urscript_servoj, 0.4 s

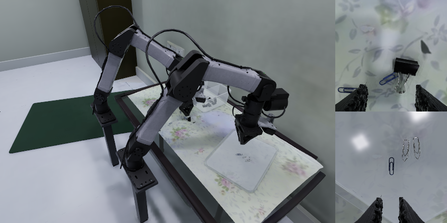R joints -23 123 105 -72 0 5, 380 -357 87, -1 1 -100, -47 -88 0, 17. L joints -37 117 84 -47 -3 -12, 342 -48 45, 18 -7 -98, -43 -90 -1, 45. Camera -153 -679 631, 42 69 -59, 85 -52 0
servoj([-0.3939, 2.1443, 1.8243, -1.2606, -0.0001, 0.0834]) # right
rq_move(208) # right
servoj([-0.6494, 2.0374, 1.4741, -0.8214, -0.0583, -0.2098]) # left
rq_move(132) # left

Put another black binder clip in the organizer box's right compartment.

rq_move(206) # right
servoj([-0.6586, 2.0011, 1.4321, -0.7614, -0.0262, -0.0957]) # left
